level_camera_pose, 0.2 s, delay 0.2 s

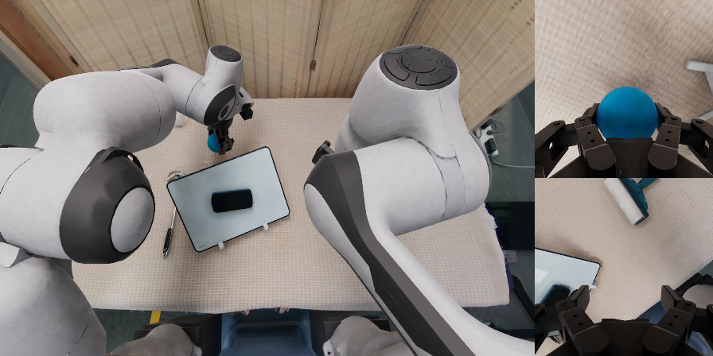R 139 538 199, 0 100 -1, 73 -1 -68, 80. L -170 789 443, -22 96 -14, 54 0 -84, 58. Camera 870, -1 92 38, 100 1 0
R535634300500600499573499432080 L458697361478596486554500416058

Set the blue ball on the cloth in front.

L459681356478597486555500417018
